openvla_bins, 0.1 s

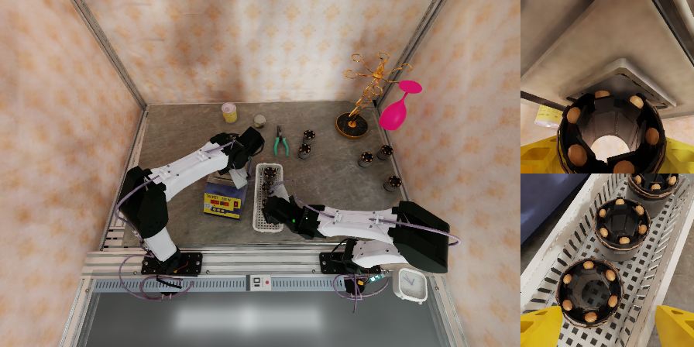R 55 115 837, -29 -17 94, 91 -36 22, 64. L -119 -46 833, -28 -3 96, -82 53 -22, 48. Camera 852, 0 -49 -87

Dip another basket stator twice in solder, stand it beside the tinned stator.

126 130 133 125 131 128 174 128 128 128 128 128 128 17
